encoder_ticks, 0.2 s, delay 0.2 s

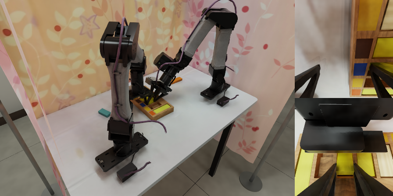R joints 51 94 32 11 -23 -25, 165 4 46, 5 69 -72, 100 -9 -2, 28. L joints -50 100 55 -46 1 -45, 172 96 34, -4 1 -100, -8 -100 0, 90. Camera -397 533 608, 61 -53 -59, -66 -75 0
2632,3117,2409,2172,1782,1765,28,1477,3189,2672,1520,2064,1531,90

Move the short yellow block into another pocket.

2629,3094,2414,2145,1784,1760,19,1502,3102,2658,1481,2072,1551,90
